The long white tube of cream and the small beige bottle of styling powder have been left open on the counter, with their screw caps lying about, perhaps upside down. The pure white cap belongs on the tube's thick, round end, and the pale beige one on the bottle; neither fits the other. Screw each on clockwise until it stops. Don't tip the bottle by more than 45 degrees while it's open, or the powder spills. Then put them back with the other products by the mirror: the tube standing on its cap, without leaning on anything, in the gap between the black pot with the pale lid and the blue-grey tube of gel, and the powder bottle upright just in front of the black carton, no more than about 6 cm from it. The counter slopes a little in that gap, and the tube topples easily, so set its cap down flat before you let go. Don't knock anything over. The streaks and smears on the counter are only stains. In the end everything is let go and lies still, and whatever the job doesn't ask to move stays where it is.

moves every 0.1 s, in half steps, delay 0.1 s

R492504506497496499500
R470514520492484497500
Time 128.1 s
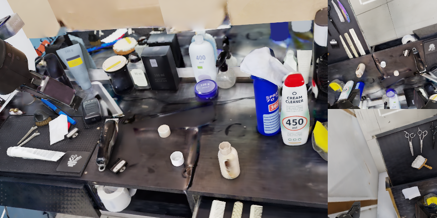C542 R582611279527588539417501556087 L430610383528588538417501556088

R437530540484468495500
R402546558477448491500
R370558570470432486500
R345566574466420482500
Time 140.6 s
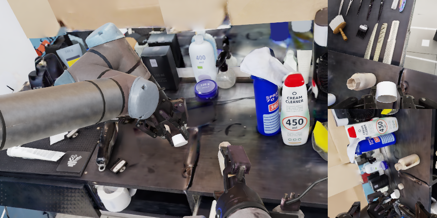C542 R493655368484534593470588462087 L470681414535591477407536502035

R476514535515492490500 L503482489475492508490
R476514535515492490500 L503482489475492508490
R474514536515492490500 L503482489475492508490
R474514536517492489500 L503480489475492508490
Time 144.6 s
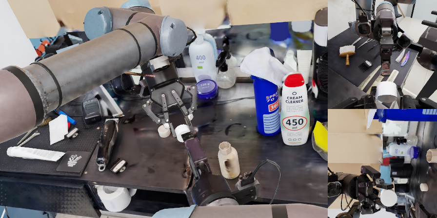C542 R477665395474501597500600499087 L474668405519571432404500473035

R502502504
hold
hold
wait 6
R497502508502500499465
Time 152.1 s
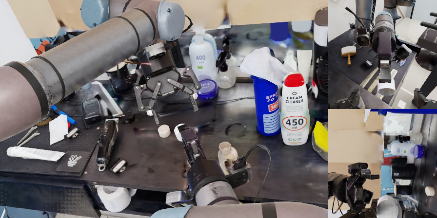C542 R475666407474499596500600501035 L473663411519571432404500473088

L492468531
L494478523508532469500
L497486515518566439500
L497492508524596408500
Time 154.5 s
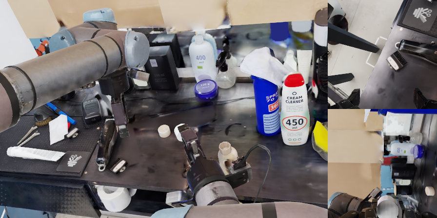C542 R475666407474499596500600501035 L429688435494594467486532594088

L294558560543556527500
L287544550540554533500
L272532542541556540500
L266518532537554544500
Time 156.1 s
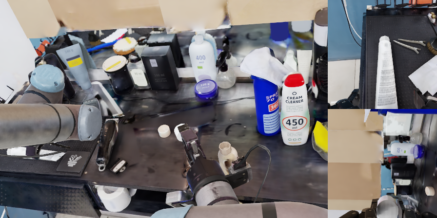C542 R475666407474499596500600501035 L364697445453587517535500594088

hold
R500500500505500484490 L495510503500498500479
R500500500508500469490 L491520505500498500479
R500500500513500455490 L486532507500498500479
R500500500514500445490 L484540508
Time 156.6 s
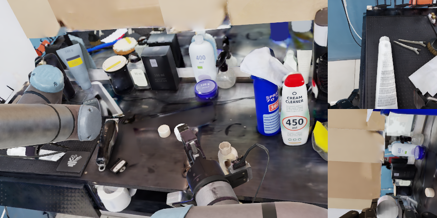C542 R475666407474499596505600502035 L364698445453587517534499594085

R500500500517500442490 L482544509498498501485
R500500500515502442490 L481544507
R500500500521502428490 L481544507
R500500500524502413490 L480544508
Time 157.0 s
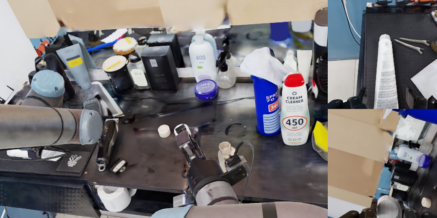C542 R475666407473499596528596509035 L362702446453587517533500594067

R500500500529502399490 L478544509
R500502500523500418490 L484534508
R500502500528502398490 L488528506
R500502500534502379490 L491522505
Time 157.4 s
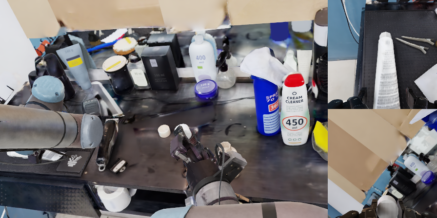C542 R475666407474499596560578518035 L359707447453587516533500594067

R500502500540502355490 L493516504
R500502500546502338490 L496512502
R500502500536502371490 L498508501500500500460
R500502500525500410490 L498506501500500500460
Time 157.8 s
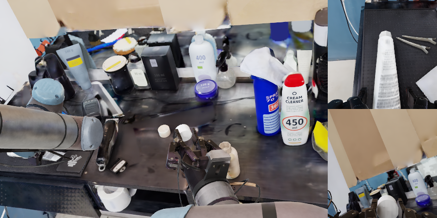C542 R475666407474498596591532526035 L358709447453587516533500594067

R500500500515500447490 L500504500500500500460
R500500500508500471490
R500500500502500487490 L500504500500500500460
R500500500502500495490 L500502500500500500460
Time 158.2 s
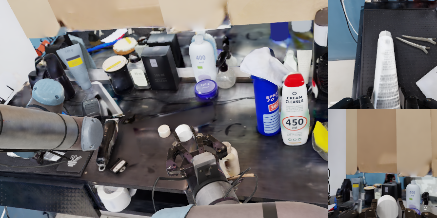C542 R475666407473498596596502527035 L358709447453587517533500594044

L500502500500500500460
L500502500500500500460
L501502497500500500460
hold
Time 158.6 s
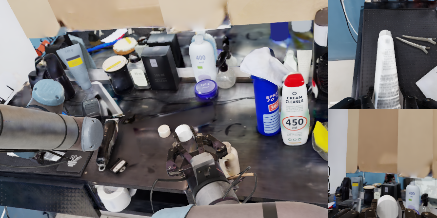C542 R475667407473498596596499527035 L358709447453587517533500594043

hold
hold
hold
R494502497497500499490 L500486500
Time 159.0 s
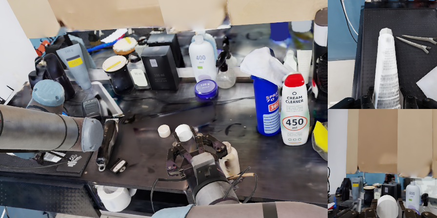C542 R475666406473498596596500527035 L358710447453586517533500594043

R486504494492500497490 L500474500
R477506491489500497490 L500462500
R477502491491500496490 L501462502
R479500491491500496490 L504454503
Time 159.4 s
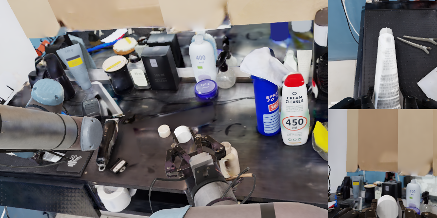C542 R473667406473501596596501527035 L358708447453587516533500594043

R482500491491500496490 L505452502
R482500491492500497490 L505448502
R482500491494500497490 L507446501
R482500491494500497490 L508446503
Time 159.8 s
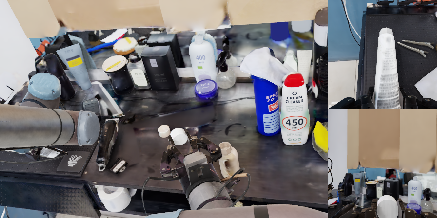C542 R471668405473505596596501527035 L358703446453587516533500594043

R485500492494500497490 L507448501
R485500492494500497490 L507450501
R488498495 L507460501
R490498494 L507464501
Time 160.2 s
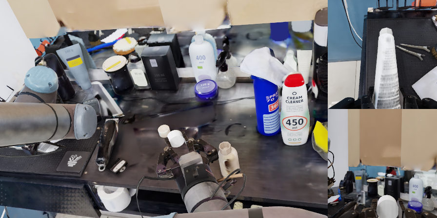C542 R469668404473507596596500527035 L359698446453587516533500594043

R491498496496500497490 L509466500
R491498496 L509466500
R491500496496500497490 L509468500
R491500496 L509468500
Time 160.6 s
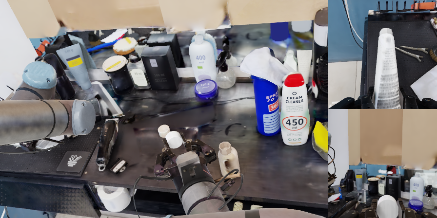C542 R468668404473509596596500527035 L359695446453587516533500594043

R491500496 L507470501
R491498496496500497490 L507472501
R494498497 L507474501
R494498497 L507476501
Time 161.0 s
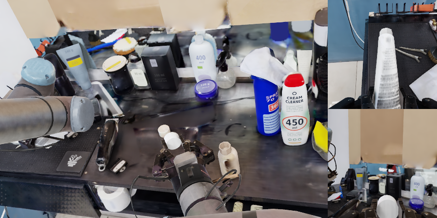C542 R467668403473510596596500527035 L360692445453587516533500594043

R494498497 L507478501
R494498497 L505478502
R494498497497500499490 L505480502
R496498497 L505482502
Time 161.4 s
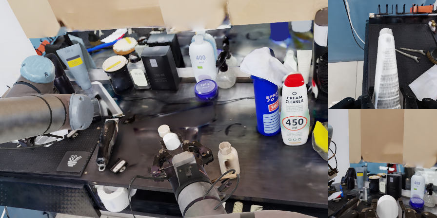C542 R467668403473511596596500527035 L360690445453587516533500594043

R496498497 L505482502
R496498497 L505482502
R496498497 L505484502
R496498497 L504484503
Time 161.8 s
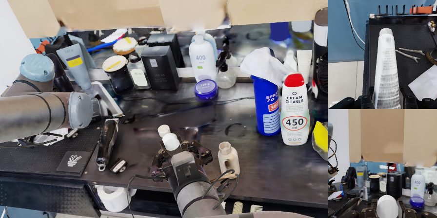C542 R466668403473512596596500527035 L361689445453587516533500594043

R496498497 L504484503
R497500499499500498490 L504484503
R497500499 L505484502
L505484502
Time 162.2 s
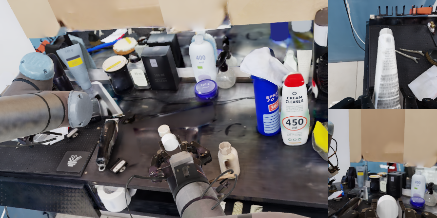C542 R466668403473513596596500527035 L361688445453587516533500594043

R497500499 L505484502
L504484503
L504486503
L504488503
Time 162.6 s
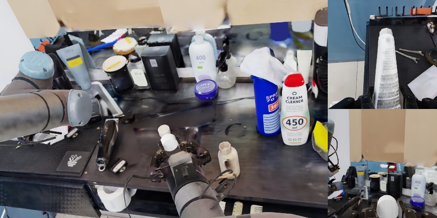C542 R465668402473513596596500527035 L361687445453587516533500594043

L504490503
L504490503
L502492504
L501494502
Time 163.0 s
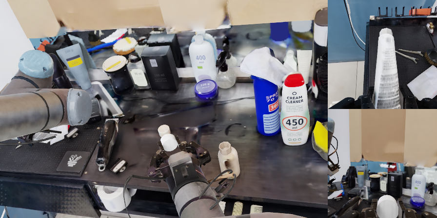C542 R465668402473513596596500527035 L361686445453587516533500594043

hold
hold
hold
hold
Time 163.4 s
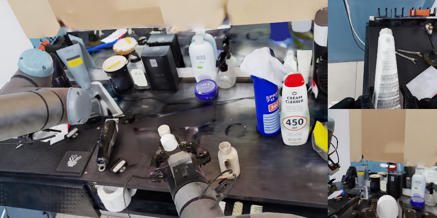C542 R465668402473513596596500527035 L362686445453586517533500594043

hold
L503502501
L508504503499496498490
L517506507499490494490
L528508510502484490490
L540510515502478486490
L551512521502470483490
L564514523501464479490
